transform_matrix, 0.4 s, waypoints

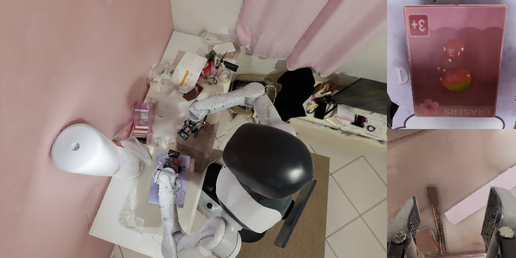R 421 -100 122, 3 37 -93, 100 -8 0, 61. L 368 125 48, 15 -39 -91, -94 -34 0, 114. Camera 202 148 1249, 17 -24 -96, -80 -60 0
right matrix: 0.068 0.997 0.032 0.421 0.925 -0.075 0.373 -0.100 0.374 0.004 -0.927 0.122; gripper: 0.061
left matrix: 0.305 -0.941 0.146 0.368 -0.855 -0.338 -0.393 0.125 0.419 -0.005 -0.908 0.048; gripper: 0.114

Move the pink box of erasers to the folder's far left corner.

right matrix: 0.068 0.997 0.032 0.421 0.925 -0.075 0.373 -0.100 0.375 0.004 -0.927 0.122; gripper: 0.060
left matrix: 0.306 -0.942 0.139 0.366 -0.855 -0.336 -0.394 0.124 0.418 0.001 -0.909 0.029; gripper: 0.109
